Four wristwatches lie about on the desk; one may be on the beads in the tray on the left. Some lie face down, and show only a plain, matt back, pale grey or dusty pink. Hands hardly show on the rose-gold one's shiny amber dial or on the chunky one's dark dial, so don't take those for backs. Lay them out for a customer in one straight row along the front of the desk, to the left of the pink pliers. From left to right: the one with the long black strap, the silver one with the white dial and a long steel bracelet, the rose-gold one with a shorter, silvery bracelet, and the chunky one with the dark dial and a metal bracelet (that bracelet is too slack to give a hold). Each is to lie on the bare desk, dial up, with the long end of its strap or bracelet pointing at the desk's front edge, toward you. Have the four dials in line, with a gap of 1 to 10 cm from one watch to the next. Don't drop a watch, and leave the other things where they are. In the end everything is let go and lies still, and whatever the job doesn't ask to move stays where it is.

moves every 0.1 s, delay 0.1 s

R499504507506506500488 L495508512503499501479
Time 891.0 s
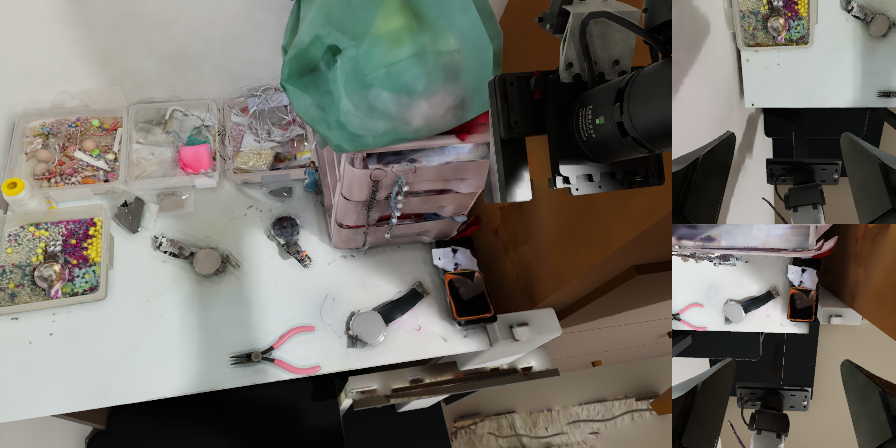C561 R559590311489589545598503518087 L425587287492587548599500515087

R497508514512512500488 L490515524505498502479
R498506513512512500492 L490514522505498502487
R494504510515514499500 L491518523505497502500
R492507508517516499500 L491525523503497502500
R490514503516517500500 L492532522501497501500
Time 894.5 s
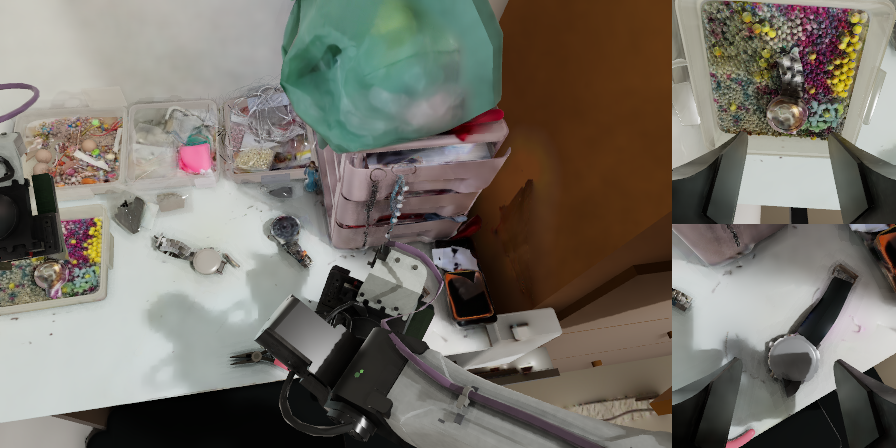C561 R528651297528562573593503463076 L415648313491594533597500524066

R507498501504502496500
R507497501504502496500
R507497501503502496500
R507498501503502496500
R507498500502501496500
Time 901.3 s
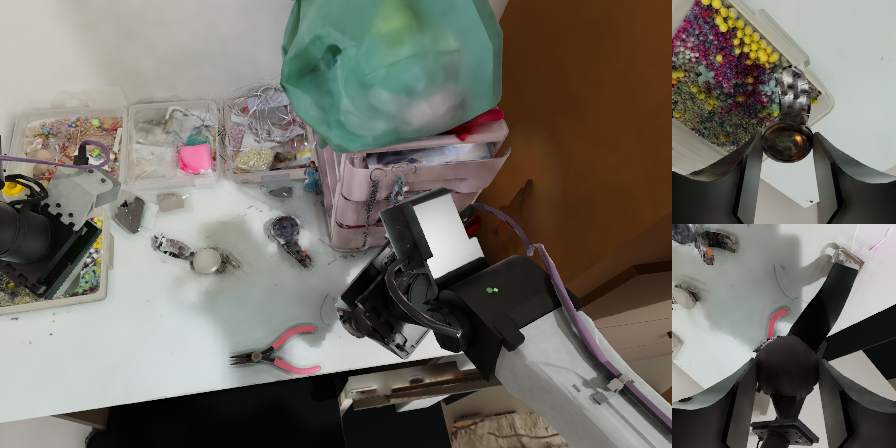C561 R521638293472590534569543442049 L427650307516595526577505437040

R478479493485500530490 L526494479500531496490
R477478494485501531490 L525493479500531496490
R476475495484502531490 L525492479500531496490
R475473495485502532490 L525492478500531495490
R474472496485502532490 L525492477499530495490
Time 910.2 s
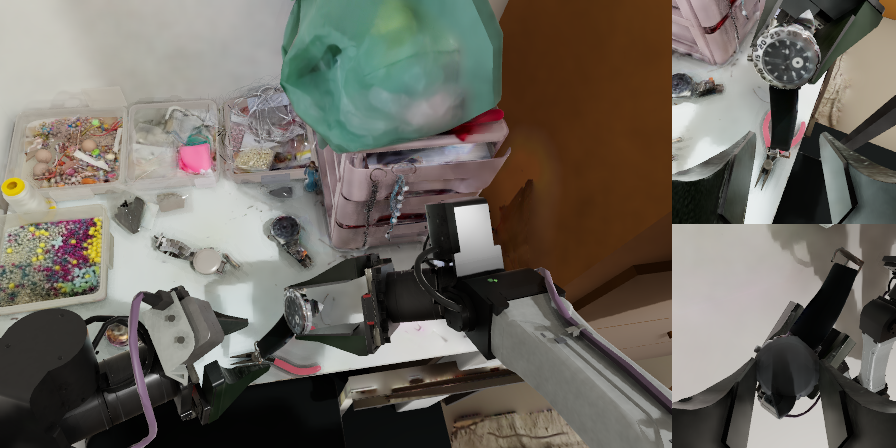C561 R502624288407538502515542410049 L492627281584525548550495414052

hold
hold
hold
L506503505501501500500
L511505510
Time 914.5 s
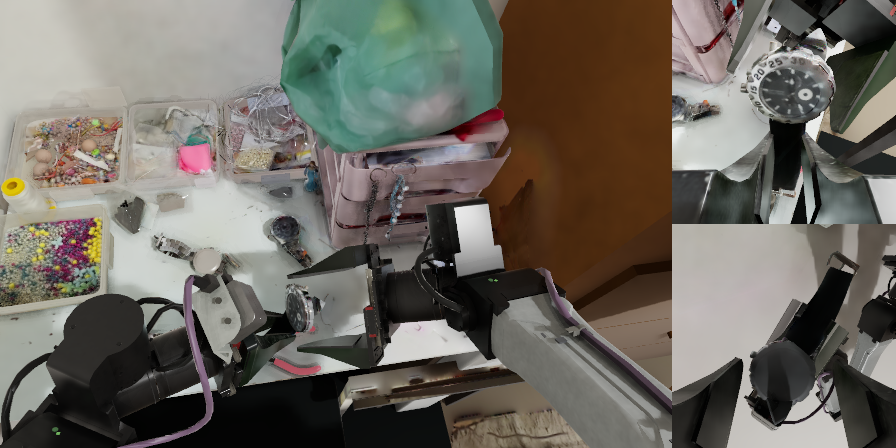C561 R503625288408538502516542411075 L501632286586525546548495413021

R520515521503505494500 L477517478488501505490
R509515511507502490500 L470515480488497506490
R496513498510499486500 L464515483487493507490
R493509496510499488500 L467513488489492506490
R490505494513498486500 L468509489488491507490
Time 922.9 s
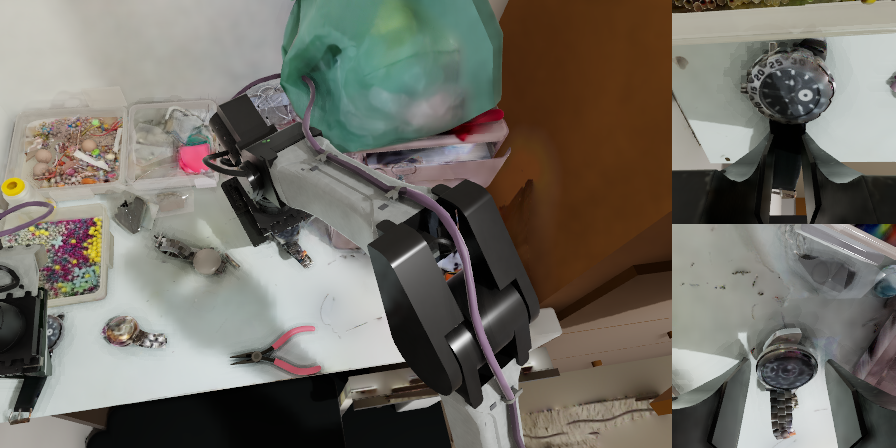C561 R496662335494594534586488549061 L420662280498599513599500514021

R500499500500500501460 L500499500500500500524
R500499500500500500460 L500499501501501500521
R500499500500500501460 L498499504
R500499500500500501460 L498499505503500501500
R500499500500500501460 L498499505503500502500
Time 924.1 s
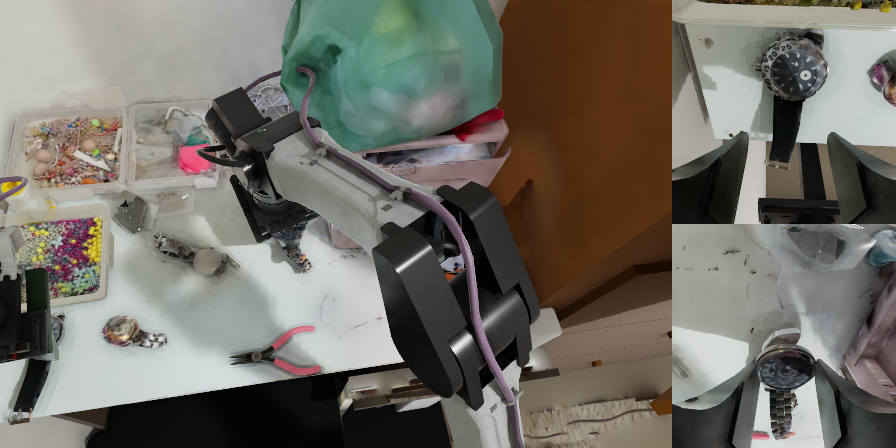C561 R496657330500595530591488540044 L420652281496599516597500526065

R470458466504509502490 L502486495500485502500
R470462465504510502490 L500485498502485503500
R479465475504508502490 L499486500502488504500
R479466476505508502490 L499486502503489504500
R476469475505508502490 L500486503503488504500
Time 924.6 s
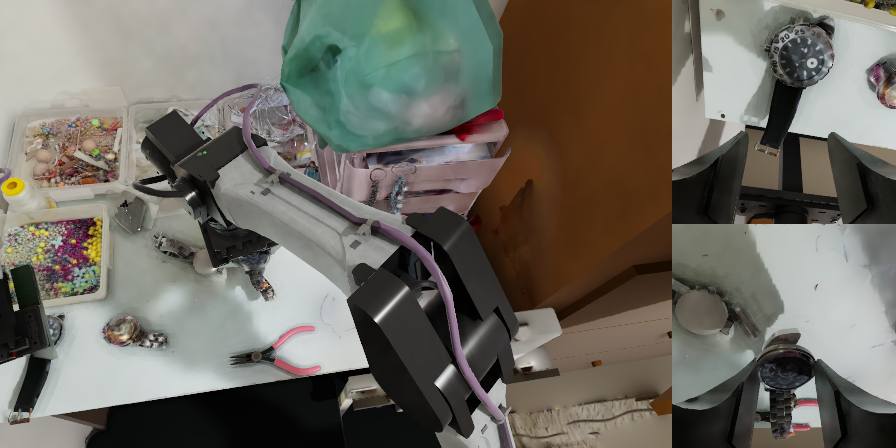C561 R486653319502595530593488533044 L420650280493599515592500539066

R473470471505508502490 L500485503504488504500
R466476467504506502490 L500484505505486505500
R466485466504506502490 L501483505505486505500
R474491473503506501490 L501484505504487505500
R479503477502505499490 L500487504503491504500
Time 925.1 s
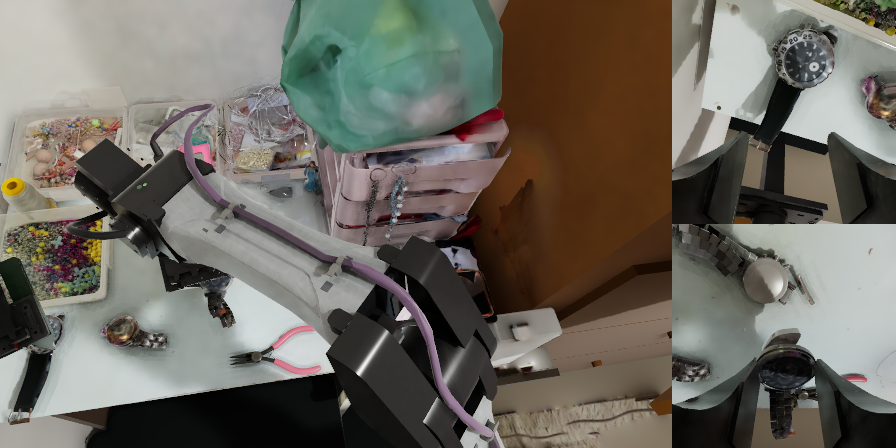C561 R473649307500594534596491526044 L420647281488598517584501554066

R482510481501503498490 L499489502502494503500
R484510485502502498490 L499491500502497503500
R488510489 L499491500502498503500
R492508493502501499490 L499491500502499503500
R496510496 L499492500502499503500
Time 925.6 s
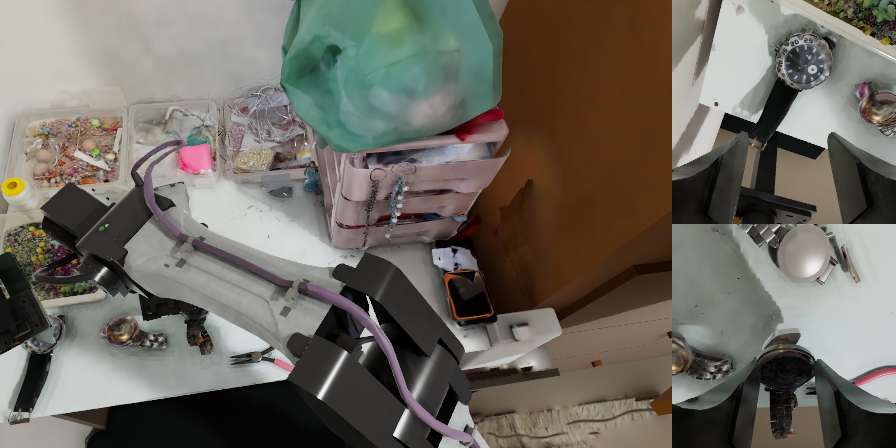C561 R468654301502595533597490523044 L420646282486598517582501557066

R499513496501500497490 L500493500
R500511496501499497490 L500496501
R500509496502499497490
R499507497502499498490
R499507497502499498490
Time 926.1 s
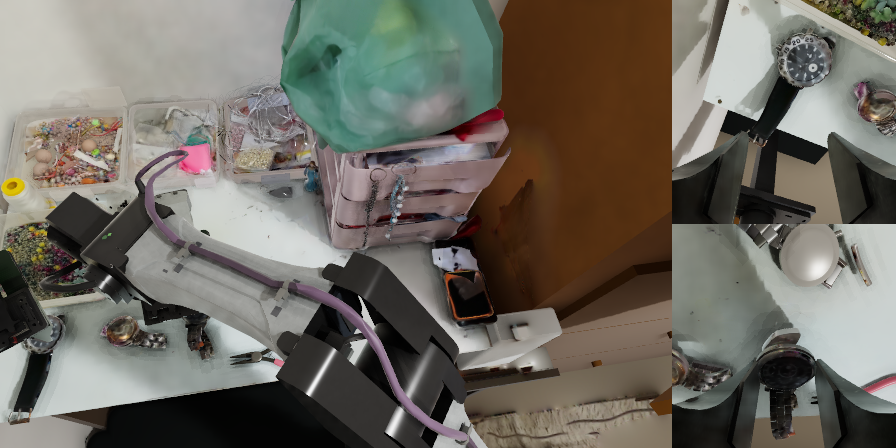C561 R469659301503595532597489523044 L420644282484597519582502558066

R498508497
R499509496501499497490
R499507496501499497490
R499504496501499497490
R499501497
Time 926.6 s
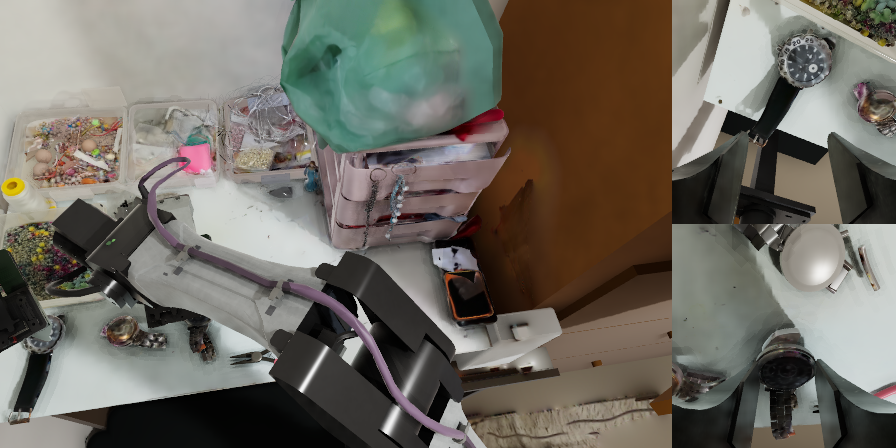C561 R469661301503595532597489523044 L420644282484597519582502558066

R499500496
R499500496
R499500496
R499500497
R499499498
hold
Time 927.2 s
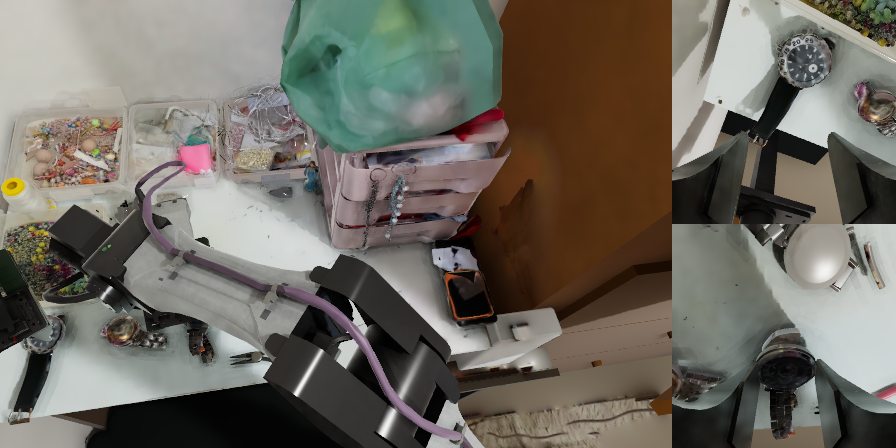C561 R468662300504594533596488523044 L420644282484597519582502558066

hold
hold
hold
R500499500500500500517
R500499500500500500517
R500499500500500500516
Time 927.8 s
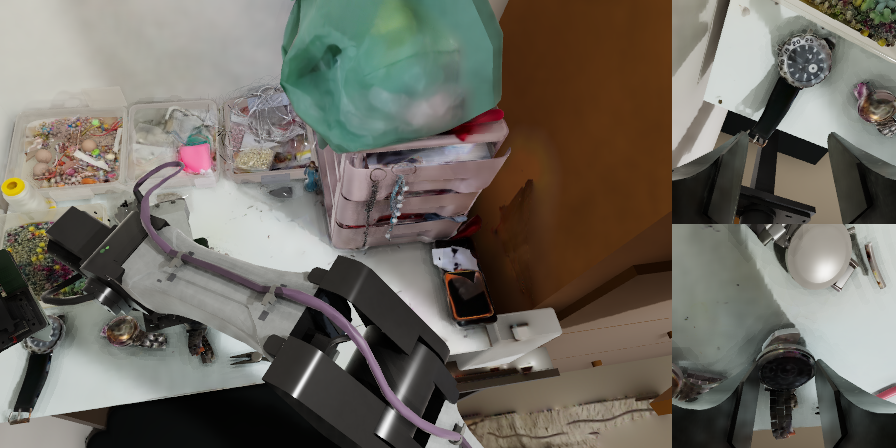C561 R468662301504594534596487523051 L420644282484597519582502558066

hold
hold
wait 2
R496485502501498502500
R491471505502495504500
R487459507504493506500
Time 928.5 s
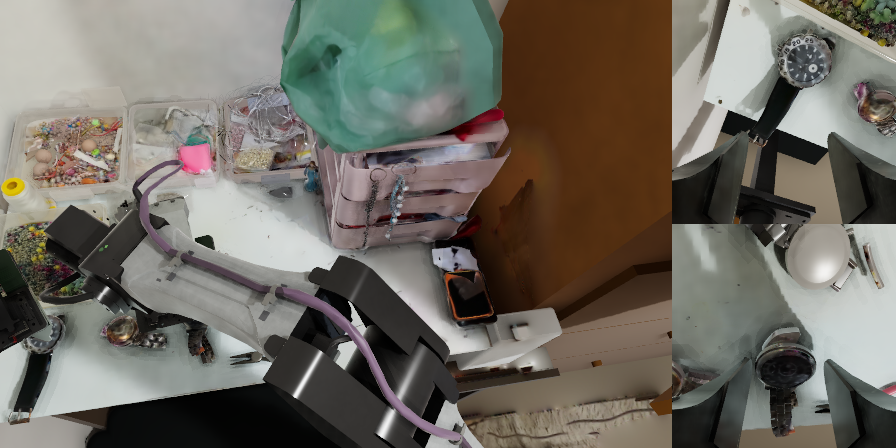C561 R467660301503594534597488523060 L420644282484597519582502558066

R502456507506490509488 L505502504501492500500
R520457504507488510488 L509503508503484501500
R522463503506489510492 L509503508503484501500
R522468506506490512500 L512506509503481502500
R523479511506492513500 L515509509503479503500
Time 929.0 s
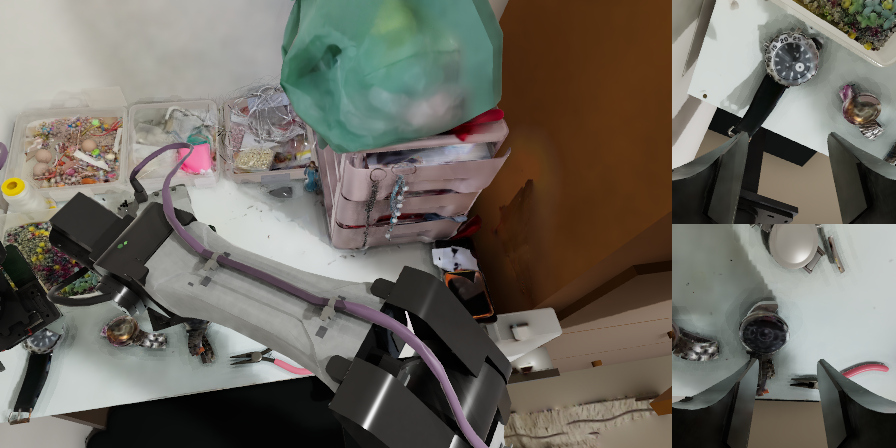C561 R473648301495592539594491532048 L424644284482597519575501566066

R532490506504492510500 L519511511503479503500
R527488507505492511500 L522514512503479503500
R516484508506492513500 L522516512502479503500
R509483509506492514500 L520517511502480503500
R506485508506493513500 L516515509502482503500
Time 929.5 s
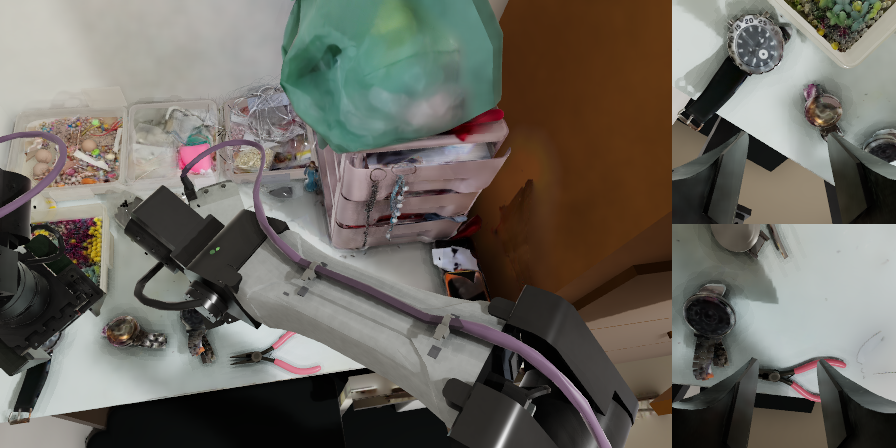C561 R487647301489591541593494537048 L435646289477596517562501579066

R501488507505494511500 L506511506502486503500
R496490505504495509500 L504509506502488503500
R492490505503495508500 L503508506502490503500
R494491504503496508500 L505508507502492503500
R494491504502497507500 L505507507502493503500
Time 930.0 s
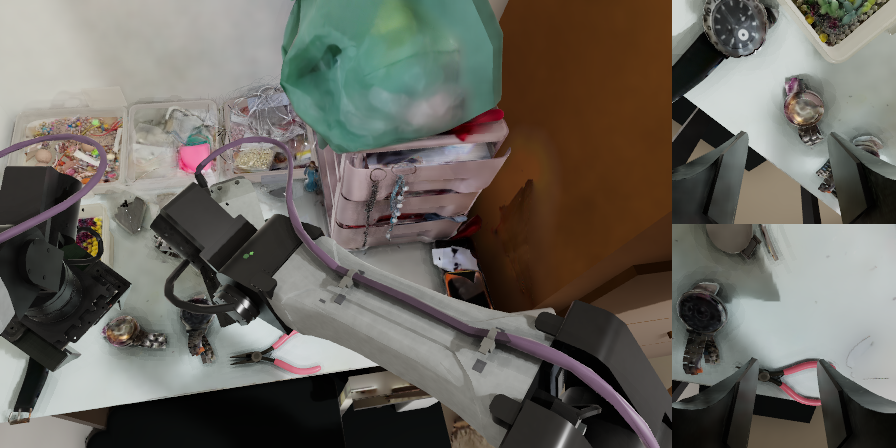C561 R489647302485589542592496539048 L440648290475595515552500585066

R495491504502497507500 L503507508502493503500
R495490504502498507500 L503506508502493503500
R496493503502498505500 L503505509502493503500
R497497501501499503500 L501504508502494503500
R498500500 L499503506502496502500
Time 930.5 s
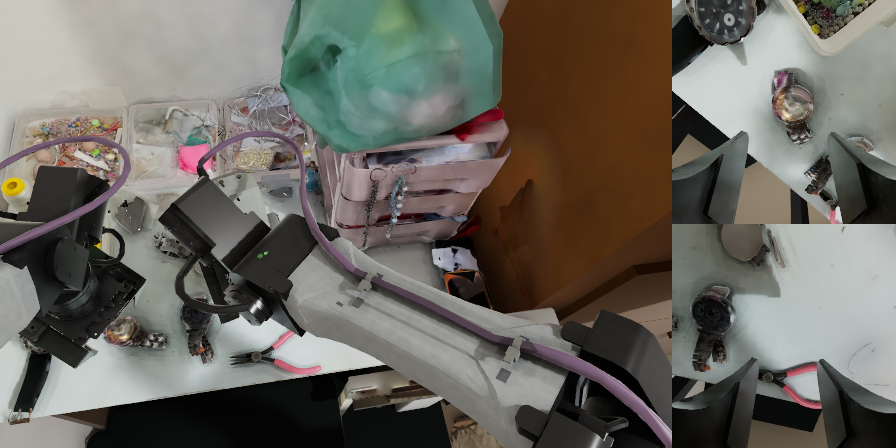C561 R488644303478587544591502542048 L443650292473595515548500588066

R500502500 L496503504501497502500
R501502500 L496503503501497502500
L496503503501498502500
R501502500 L496503503501498502500
L496503503
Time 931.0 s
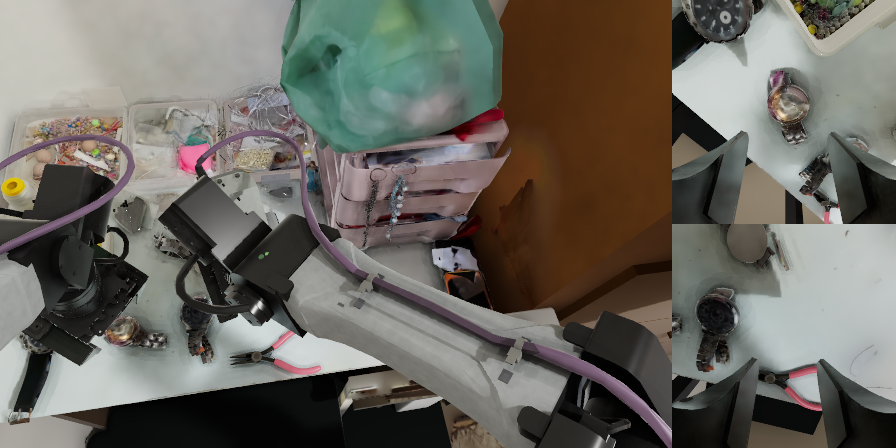C561 R487644303478587544591502542048 L443650292472595515546500589066

L497503502
L498502501
hold
hold
L500501498
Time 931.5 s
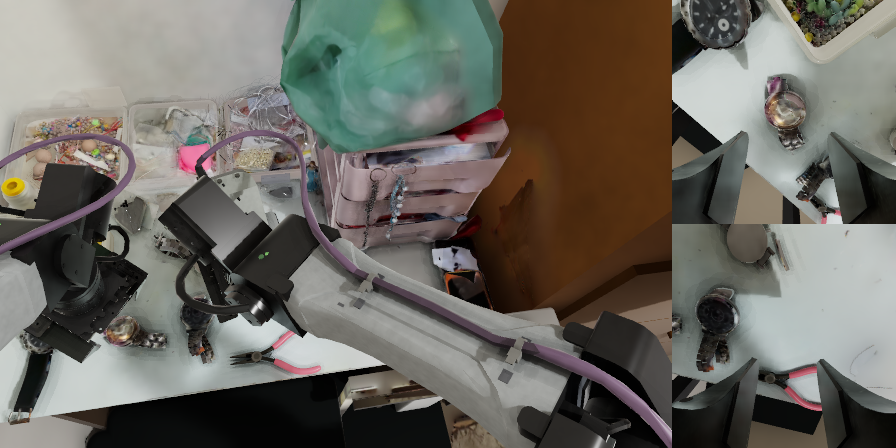C561 R487644303478587544591502542048 L442650293471594516546499589066

L500501498
L500501498
L500501498
L500501498
L500501498
L500501498
L501510499500500500500
L501518500
L500520501501499500500
L500520501
L500515502501499500500
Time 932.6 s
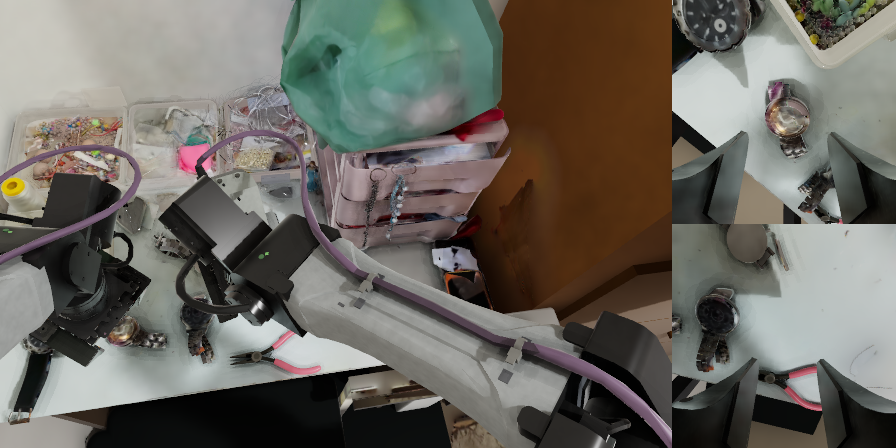C561 R487644303478587544591502542048 L442655293471594515545500589066

L500513501
L499513500
L499510499
L500510499
L500510499
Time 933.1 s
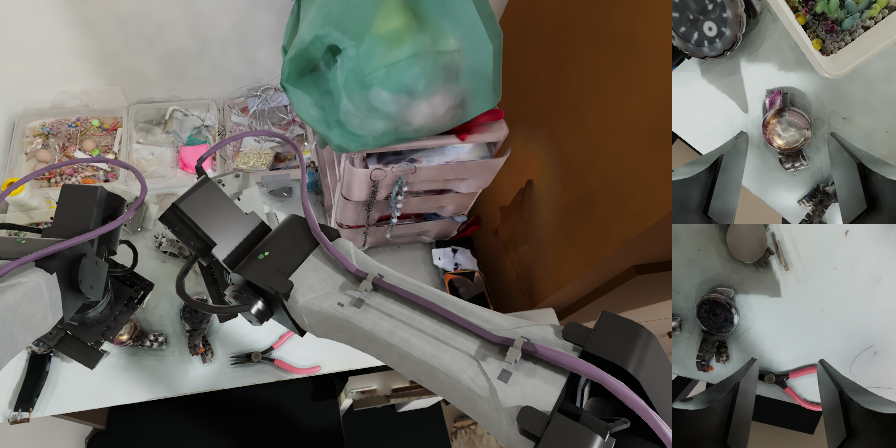C561 R487644303478587544591502542048 L442659293471594515545499589066

L500511498499499500500
L499510497
L500507498
L500504498
L500503498
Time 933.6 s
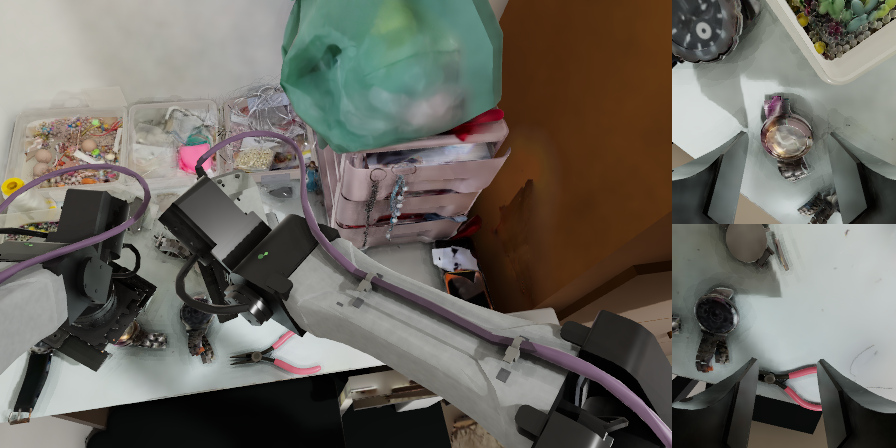C561 R487644303478587543591502542048 L442661293471594515545500589066

L499503498
L499503497
L500502498
L500502498
hold
hold
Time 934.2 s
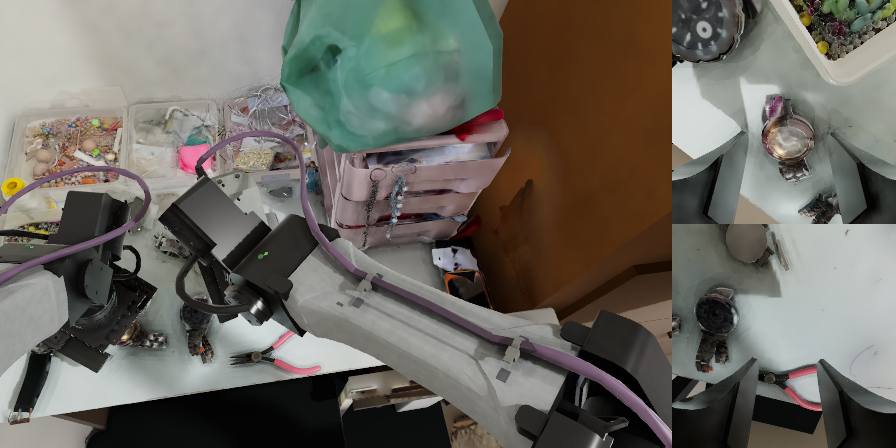C561 R487644303478587543591502542048 L442662293471595514544500590066

hold
hold
hold
L500500500500501501460
L500500500500501501460
L500500500500500500460
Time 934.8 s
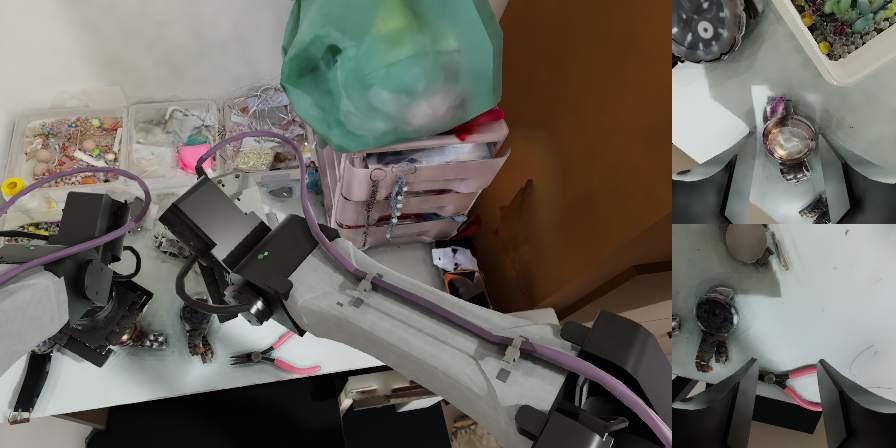C561 R487644303478587544591502542048 L442662293470594515544500590039

L500500500500500500462
L500500500500500500462
L500500500500500500462
L501482500499507500490
L502463500498514500490
L503460503499521500490
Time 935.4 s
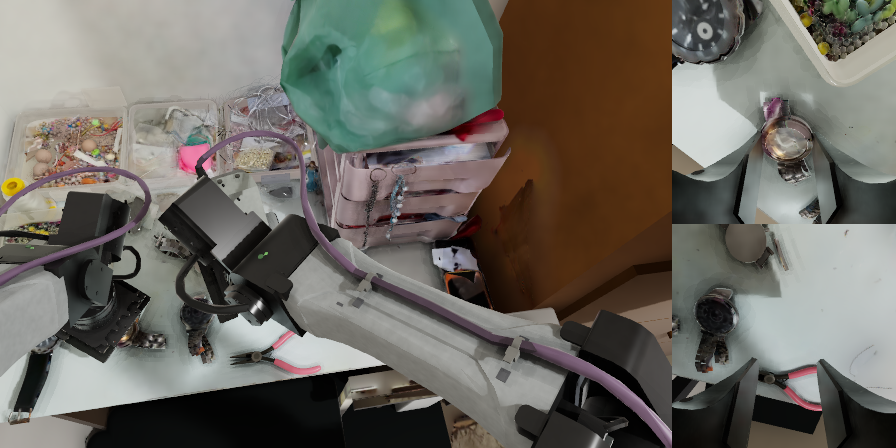C561 R488644303478587544591502542048 L442662292470594514546501589039

L505460505501526499490
L508468504501529498490
L511475502500531497490
L513477504500532497490
L515477507502533496490
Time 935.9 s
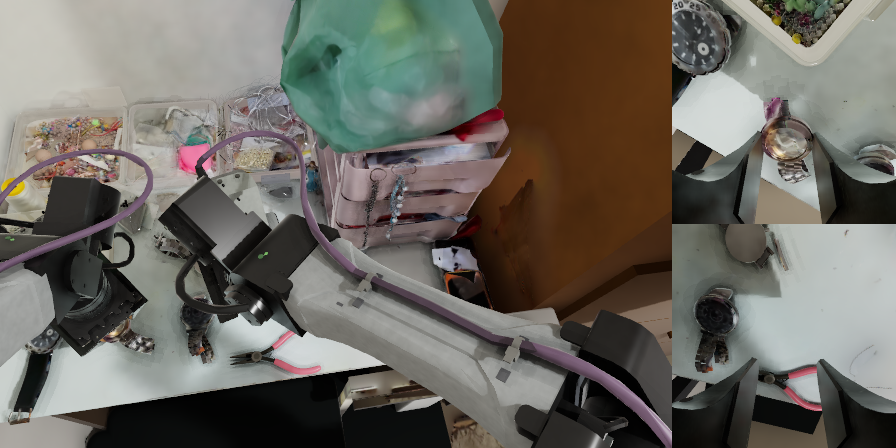C561 R488644303478587544591502542048 L442655293473594519568504573039

L517478510503533496490
L518481512505534495490
L519484513505534495490
L519485516506534495490
L520489516507534495490
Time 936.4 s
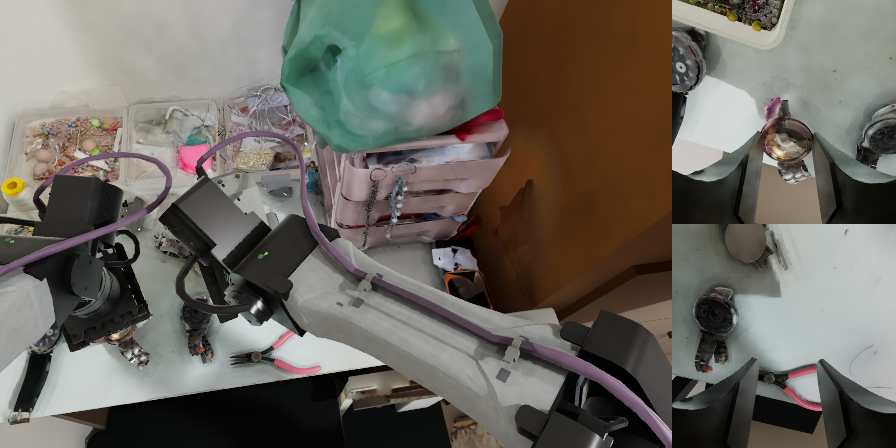C561 R488644303478587544591502542048 L446654292483596523591506541039

L520491516507534495490
L519495515507534495490
L518498514506534495490
L517501514507532495490
L516503516507529495490
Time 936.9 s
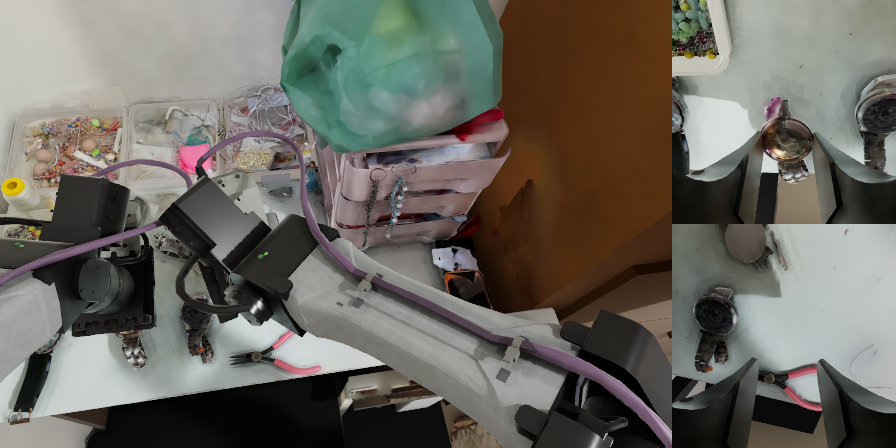C561 R488644303478587544591502542048 L449655294493595529600505508039

L514507513506523495490
L512508511504517495490
L511508508503513495490
L510506507503510495490
L510502507503508495490
